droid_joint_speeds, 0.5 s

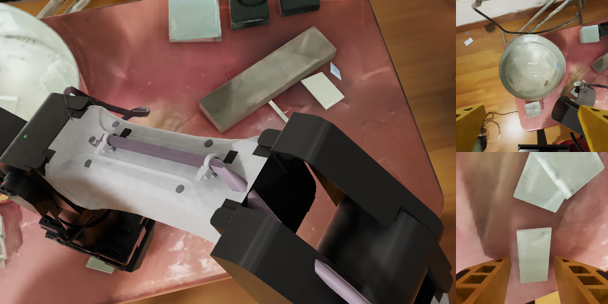R joints 61 125 92 -58 0 83, 197 128 12, -2 -1 -100, -37 -93 1, 42. L joints 12 77 98 -84 6 11, 274 271 308, 47 0 -88, 0 -100 0, 94. Camera 0 0 701, 40 -1 -91, 0 -100 1

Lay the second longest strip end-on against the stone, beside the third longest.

[0.00, 0.00, 0.00, 0.01, -0.01, 0.01, 0.61, 0.00, 0.00, 0.00, 0.00, 0.00, 0.00, 0.00]
